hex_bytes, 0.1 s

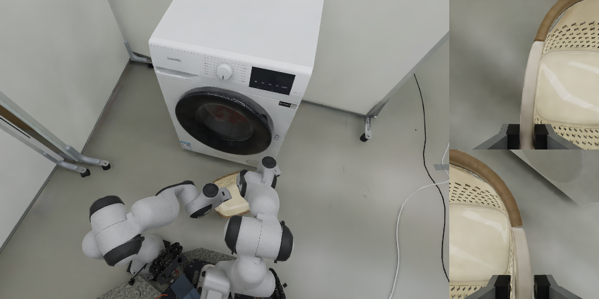R 207 1281 440, 0 100 0, 93 0 36, 19. L -59 1276 312, 1 100 2, 92 -2 39, 11. Camera 1444, 0 89 45, 100 0 0

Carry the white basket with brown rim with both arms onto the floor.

8048057FE7FB7F4809E658008008008057F97FAEF7
